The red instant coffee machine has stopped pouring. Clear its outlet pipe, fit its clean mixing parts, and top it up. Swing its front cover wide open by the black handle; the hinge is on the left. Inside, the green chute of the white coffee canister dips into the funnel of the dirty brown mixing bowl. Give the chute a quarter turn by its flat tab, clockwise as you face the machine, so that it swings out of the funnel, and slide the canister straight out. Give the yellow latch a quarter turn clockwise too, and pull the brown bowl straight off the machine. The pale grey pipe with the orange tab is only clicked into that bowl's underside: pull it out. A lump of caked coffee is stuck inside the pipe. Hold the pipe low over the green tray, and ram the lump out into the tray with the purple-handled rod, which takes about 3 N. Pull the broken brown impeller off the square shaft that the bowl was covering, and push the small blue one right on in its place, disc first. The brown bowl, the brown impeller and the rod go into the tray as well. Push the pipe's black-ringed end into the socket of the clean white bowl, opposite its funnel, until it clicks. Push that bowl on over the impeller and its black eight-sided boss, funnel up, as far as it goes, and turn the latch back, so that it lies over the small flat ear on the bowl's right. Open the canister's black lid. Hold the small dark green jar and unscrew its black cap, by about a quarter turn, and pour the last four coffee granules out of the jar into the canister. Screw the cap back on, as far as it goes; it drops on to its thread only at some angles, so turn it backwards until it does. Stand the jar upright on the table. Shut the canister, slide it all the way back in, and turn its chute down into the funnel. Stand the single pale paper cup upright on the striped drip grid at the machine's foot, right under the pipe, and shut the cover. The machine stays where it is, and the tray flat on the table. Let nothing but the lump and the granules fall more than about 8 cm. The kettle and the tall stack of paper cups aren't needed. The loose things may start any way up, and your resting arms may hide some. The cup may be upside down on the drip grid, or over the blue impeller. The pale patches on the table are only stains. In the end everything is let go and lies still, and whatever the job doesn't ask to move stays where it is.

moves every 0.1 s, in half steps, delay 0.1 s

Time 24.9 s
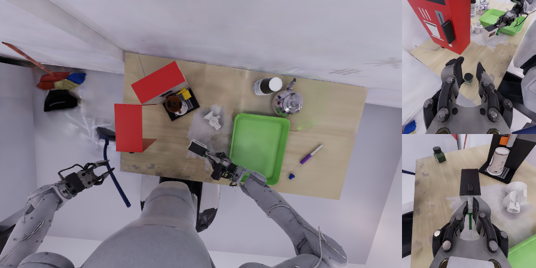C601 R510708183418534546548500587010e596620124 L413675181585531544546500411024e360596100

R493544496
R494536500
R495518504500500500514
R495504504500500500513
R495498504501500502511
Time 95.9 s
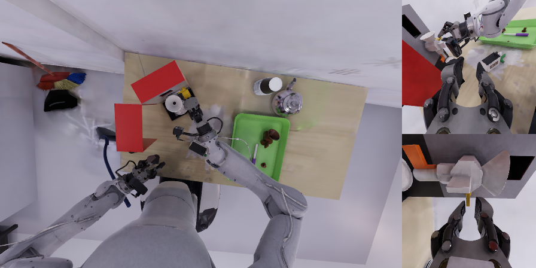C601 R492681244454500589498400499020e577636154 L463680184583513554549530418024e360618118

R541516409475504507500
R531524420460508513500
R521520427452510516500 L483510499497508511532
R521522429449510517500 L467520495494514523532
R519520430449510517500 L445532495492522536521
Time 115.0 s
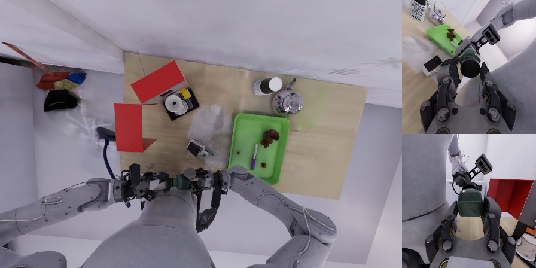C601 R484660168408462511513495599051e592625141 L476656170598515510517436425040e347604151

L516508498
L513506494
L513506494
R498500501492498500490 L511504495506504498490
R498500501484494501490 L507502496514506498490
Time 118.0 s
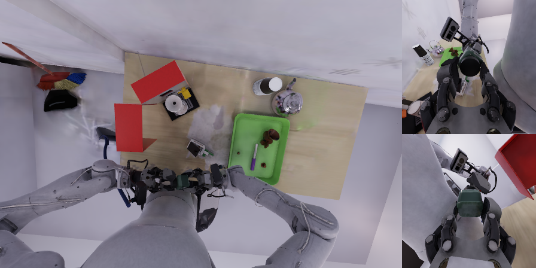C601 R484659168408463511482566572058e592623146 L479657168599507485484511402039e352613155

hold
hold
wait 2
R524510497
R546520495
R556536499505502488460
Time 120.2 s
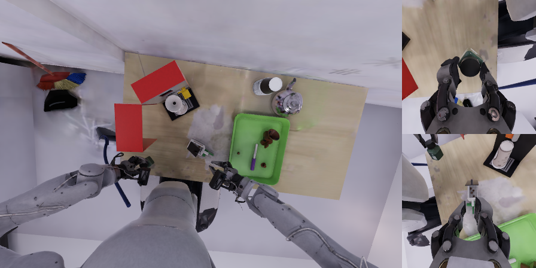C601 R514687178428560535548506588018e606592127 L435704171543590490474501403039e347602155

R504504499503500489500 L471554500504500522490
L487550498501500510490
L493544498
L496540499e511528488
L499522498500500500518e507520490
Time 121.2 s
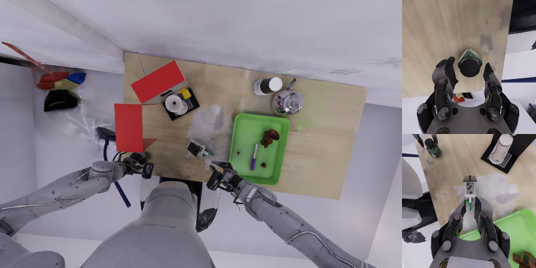C601 R515688178433565536548501588018e605592127 L430718170530595492474500403055e350610154

R478500510 L490478503
R457500523 L483452505
R422498541 L491438505497494490519
R403498553 L504438505497488482519
R401496553503496503500 L520440503495480468512
R410496549503496503500 L532442497492476459500
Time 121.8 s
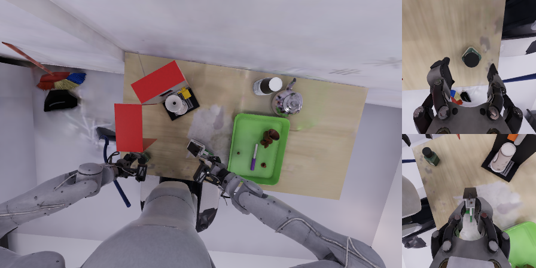C601 R500689185434566536549501587018e603602137 L430705172541591492480501402073e346600154

R436514537 L532446497490474457500
R453530526 L532448497489474455500
R488544508e483534507 L530450498489474455500
R507544496e493520490 L528452496490474457500
R527546484 L532450495490474457500
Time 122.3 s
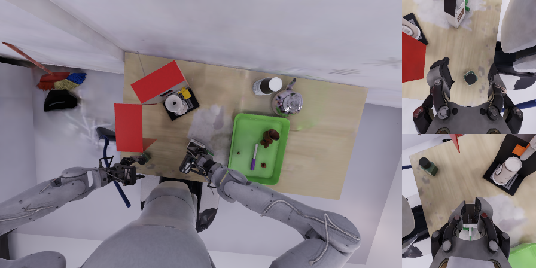C601 R489695191432564536547501588018e597614148 L441690172576565500503496400074e343590153

R534544482 L532450495487474456500
R534550482 L529456494488474460500
R530554487 L529460494491476461500
R519548493 L523470493492482471500
R509538495 L515482496493488481500
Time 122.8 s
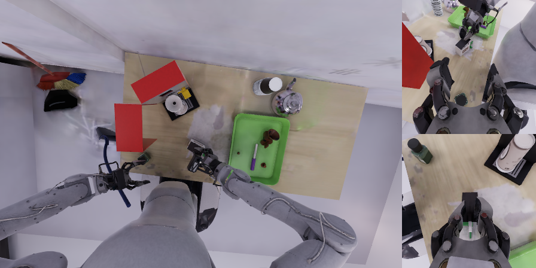C601 R496706188433564536548501588018e597615144 L450677172593533515521484404074e344592151

R523514485 L507490496497494490500
R543496475
R558504471508500512500
R562518470516500527500
R569540464517502529500
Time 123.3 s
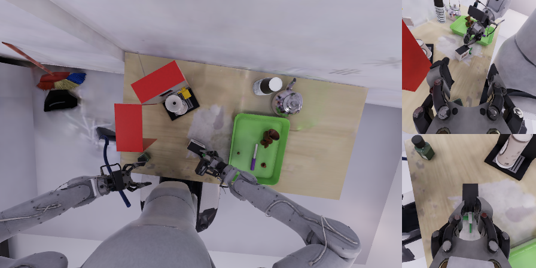C601 R503707184427556539547501588018e599614141 L451675172595527518524480405074e344594150

R565544465517502529500
R546538470512500521500
R529530477509498516500
R511514488505498509500
R505510495
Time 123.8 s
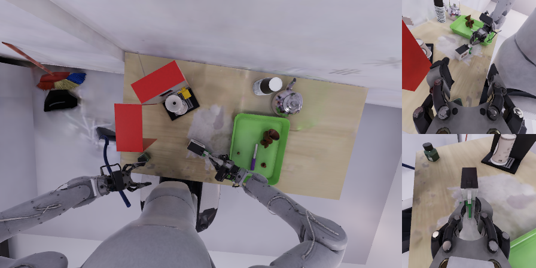C601 R515714178418534545548500588018e596619139 L451675172595527518524480405074e344594150

hold
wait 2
R482506509
R463514517
R459512522
R465512523
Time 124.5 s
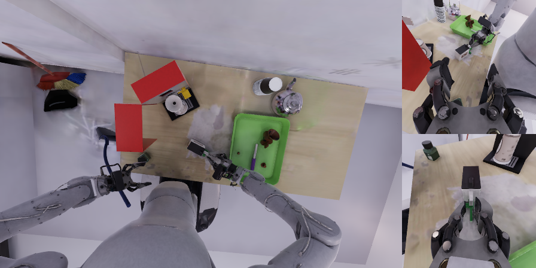C601 R511717179417534544547500588018e594622140 L451675172595527518524480405074e344594150

R481506514500500500482
R494502508500500500482
R501500504500500500492
R501500504500500500491
R501500504500500500491
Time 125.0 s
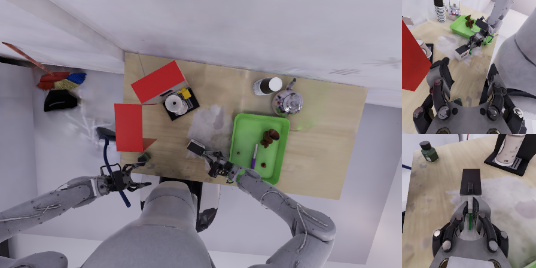C601 R507718181417534544547501588010e593624141 L451675172595527518524480405074e344594150

R501470504
R500442506
R499402527502504499491
R501382546502506499491
R500366565504508501491
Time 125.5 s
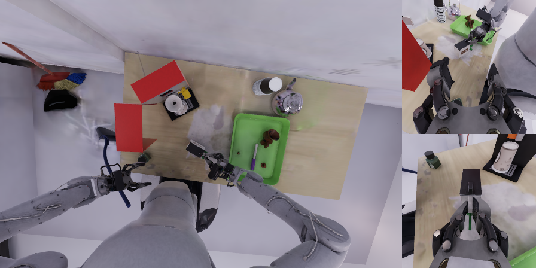C601 R506706183418536544548502588010e597616139 L451675172595527518524480405074e344594150

R500368571504510501491
R499368575504510501491
R497372578502510501491
R496376587504510501491
R494380589504510501491
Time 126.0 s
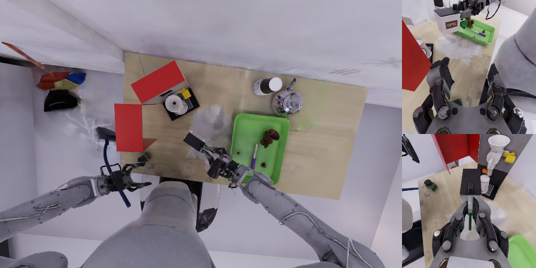C601 R506676199422536550555502584010e604601135 L451675172595527518524480405074e344594150

R492394596504510501491
R491408598504512501491
R470432585501516498491e492528529
R449450569498520494491e484548544
R425468544492522494491
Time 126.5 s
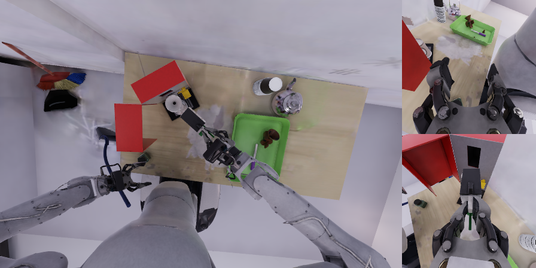C601 R503657222431539561566500575010e603600139 L451675172595527518524480405074e344594150

R414478535491522492491
R424478524495514495491
R440478517498508499491
R472484510
R487488504
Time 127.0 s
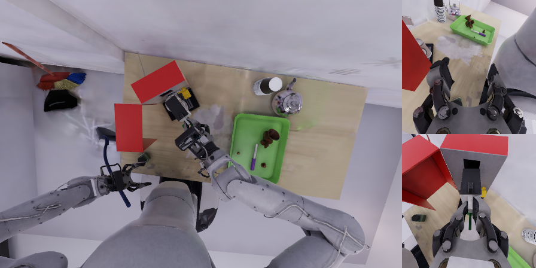C601 R489654229444548567577501564010e596612153 L451675172595527518524480405074e344594150

R499494502
R499494504
R499494504
R499496502
R501496502
R501496502
R501496502
R501496502
R501496502
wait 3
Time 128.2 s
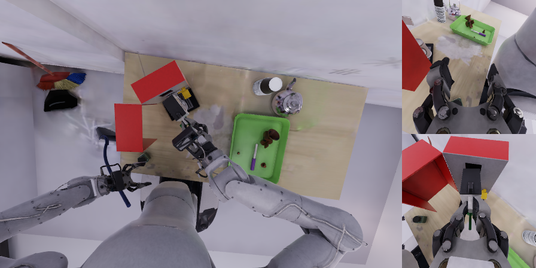C601 R488653229444548567577501564010e595613155 L451675172595527518524480405074e344594150

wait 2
R496504509501498502491
R491510519503496503491
R490514524503496503491
R489514520501496502491
R494508514501500504491
R499502511504506505491
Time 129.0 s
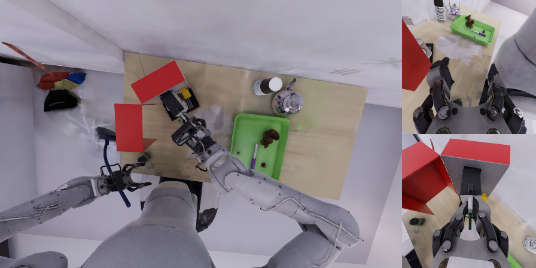C601 R486655233441545567575500566010e594615156 L451675172595527518524480405074e344594150

R493506506506512507491
R485508506508516506491
R480512504508514506491
R480512502506512507491
R485510498503508503491
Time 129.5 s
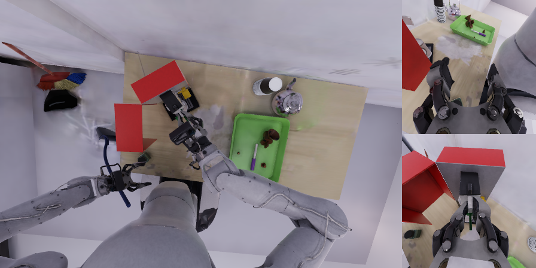C601 R484655235447537576582500557010e590620157 L451675172595527518524480405074e344594150

R491506498
R498504499
R499504498
R499504498
R499504498
R499504498
R499504498
R499504498
R499504498
hold
R489506505501504502491
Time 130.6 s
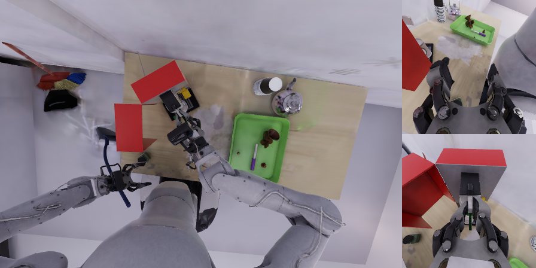C601 R483656236448536578584500555010e587623159 L451675172595527518524480405074e344594150

R481508514505510503491
R474508524505510503491
R473506529503508503491
R474504532e466528512
R476502534e469524509
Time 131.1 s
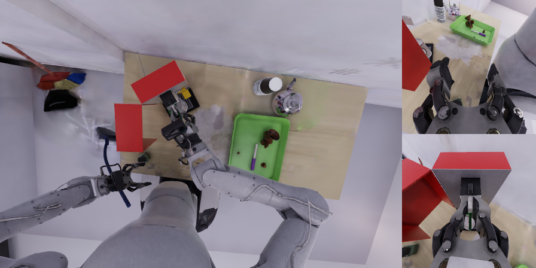C601 R478658241453532582587500550010e582627162 L451675172595527518524480405074e344594150

R483502528
R488502522
R493500512500500500514
R497500505500500500511
R499500504500500500508
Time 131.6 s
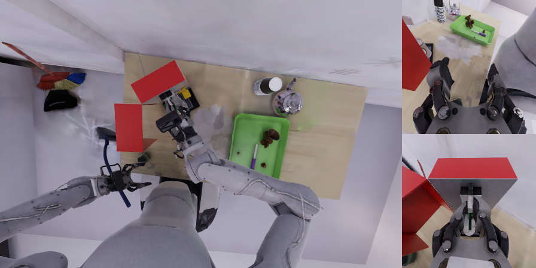C601 R475658246453532582587501549015e578630163 L451675172595527518524480405074e344594150

R501498502
hold
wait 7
R513492480
R524484460
R527500451509500504500
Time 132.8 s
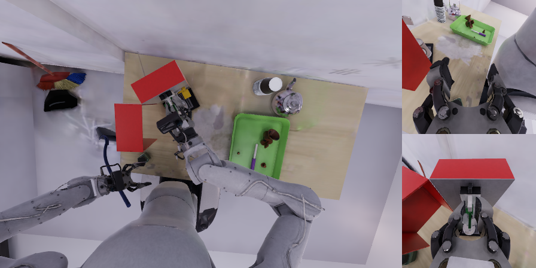C601 R476656244453531582587501549020e579630162 L451675172595527518524480405074e344594150

R527516455519502509500
R523546456525502514500e504536420
R520556461530504516500e488546420
R515560479520506513500
R502546493513502509500
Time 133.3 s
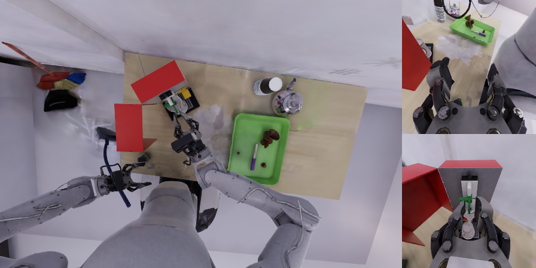C601 R482660235452506588588500548020e582635148 L451675172595527518524480405074e344594150

R490520515507500504500
R486516525
R488502518500500500480
R496500507500500500480
R498502501500500500491
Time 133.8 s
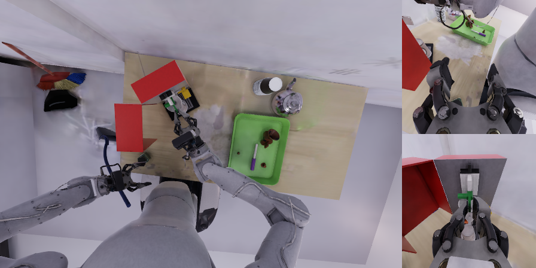C601 R480664237453501588588500547006e577638148 L451675172595527518524480405074e344594150

R498502501500500500495
R498502501500500500495
R498502501500500500495
R498502501508500485495
R498502501516500470495
R496502501522500460495
R496502499525500455495
